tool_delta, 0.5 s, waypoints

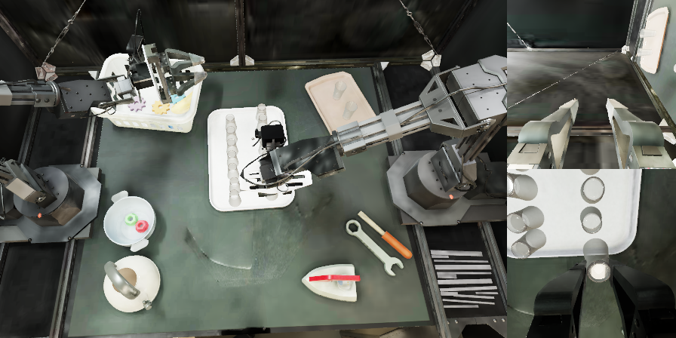R 48 748 283, -1 99 17, 100 0 8, 25. L -114 587 507, 93 0 36, 0 100 0, 46. Camera 842, 0 91 41, 100 0 0

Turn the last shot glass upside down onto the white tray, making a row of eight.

R498497516501500500495 L500500500500500500501
